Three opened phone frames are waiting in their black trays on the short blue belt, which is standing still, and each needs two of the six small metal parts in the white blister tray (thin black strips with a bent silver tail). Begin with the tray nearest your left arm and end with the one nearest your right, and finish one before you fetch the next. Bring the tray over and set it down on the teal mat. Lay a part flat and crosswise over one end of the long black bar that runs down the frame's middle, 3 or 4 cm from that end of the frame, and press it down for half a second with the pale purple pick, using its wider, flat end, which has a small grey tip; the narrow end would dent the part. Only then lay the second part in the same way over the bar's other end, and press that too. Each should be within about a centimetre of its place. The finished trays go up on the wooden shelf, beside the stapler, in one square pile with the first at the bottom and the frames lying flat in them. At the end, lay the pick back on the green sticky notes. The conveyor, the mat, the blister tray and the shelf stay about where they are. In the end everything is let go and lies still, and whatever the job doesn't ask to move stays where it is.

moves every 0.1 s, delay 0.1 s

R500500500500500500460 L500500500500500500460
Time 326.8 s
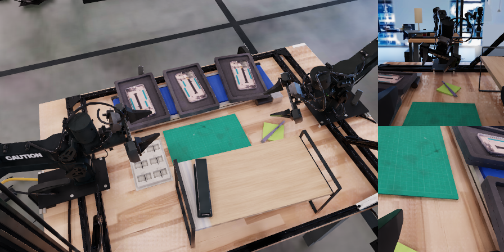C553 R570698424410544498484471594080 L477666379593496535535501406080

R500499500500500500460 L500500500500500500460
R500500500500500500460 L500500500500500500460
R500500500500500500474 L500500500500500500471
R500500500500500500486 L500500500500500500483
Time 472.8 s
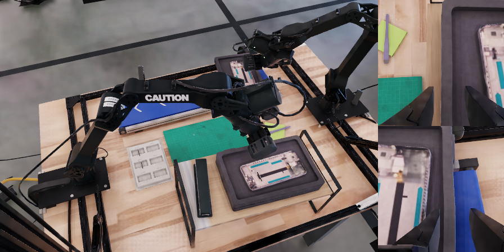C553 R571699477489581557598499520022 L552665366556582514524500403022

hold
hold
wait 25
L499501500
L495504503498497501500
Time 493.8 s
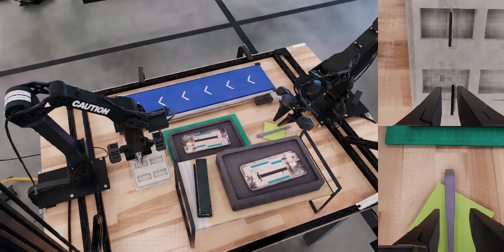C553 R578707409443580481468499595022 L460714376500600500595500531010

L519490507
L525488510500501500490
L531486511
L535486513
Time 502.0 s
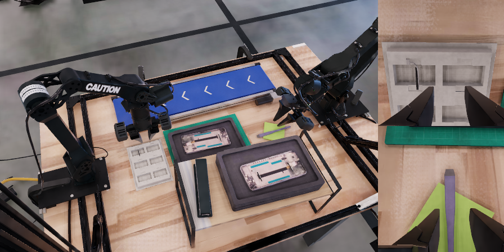C553 R578707409443580481468499595022 L462709391500600499595501531022

L482509491
L489505495
L495502498
hold
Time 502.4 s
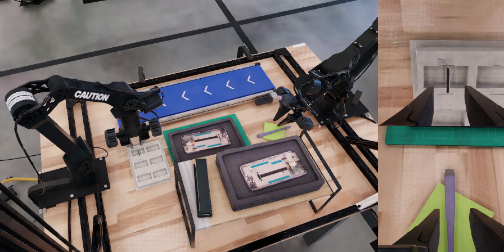C553 R578707409443580481468499595022 L456712388500600499595500530022

hold
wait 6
R497504499499500503500
R493509498499500505500
R492512498498500505500
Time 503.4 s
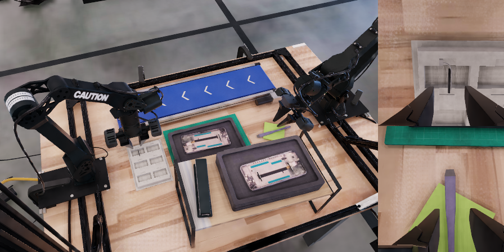C553 R577708409441579481468500595022 L455712388500600499595500530022

R491511497498500505500
R492512497498500505500
R492512497499500505500
R492512497499500505500
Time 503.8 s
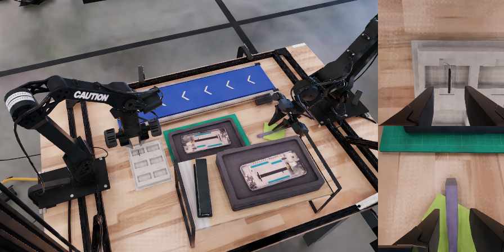C553 R574713408436574479468500595022 L455712388500600499595500530022

R491510498498500505500
R495506499499500504500
R495506499499500503500
R495508498499500503500
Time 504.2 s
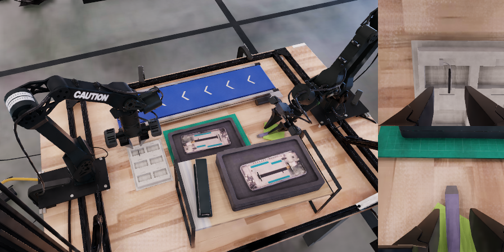C553 R571717407432569477468499595022 L455712388500600499595500530022

R495508499499500503500
R497505498
R500505500
R500504501
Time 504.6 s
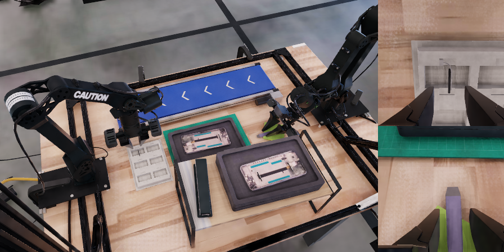C553 R570719407429567476468499595022 L455712388500600499595500530022

R500503501
hold
hold
R500501500500500500477
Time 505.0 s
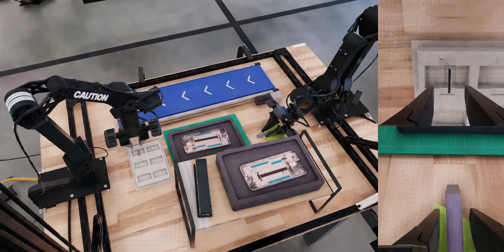C553 R570720407429567477468499595022 L455712388500600499595500530022

R501501500500500499477
R500500500500500500488
R500500500500500500492
R500500500500501500492
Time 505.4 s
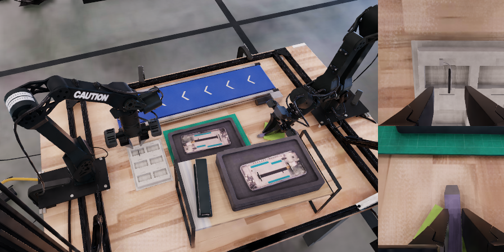C553 R570720407429567477468499595009 L455712388500600499595500530022

R500500499500500500492
R500496500
R500492501
R500488500
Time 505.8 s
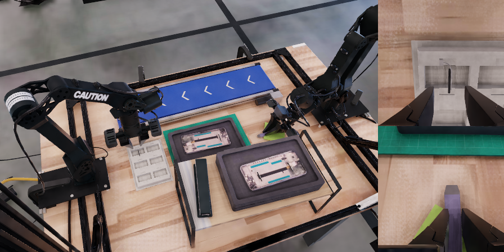C553 R570719407430567477468499595009 L455712388500600499595500530022

R499485499
R499484499
R499487499
R499492500
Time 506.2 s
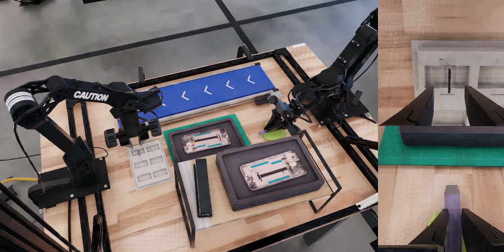C553 R570714407430567477468499595009 L455712388500600499595500530022

R499497500
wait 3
R498498498
R496498498501501499492
R490497497502501497492
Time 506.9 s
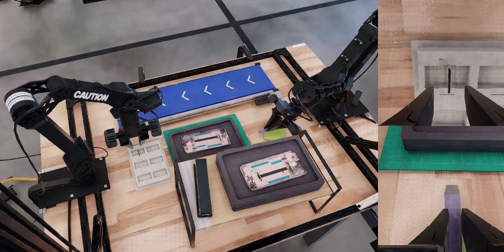C553 R569713407430567477468499595009 L455712388500600499595500530022

R485495495502501495492
R481494494502501493492
R478493493503501492492
R474493493504501491492
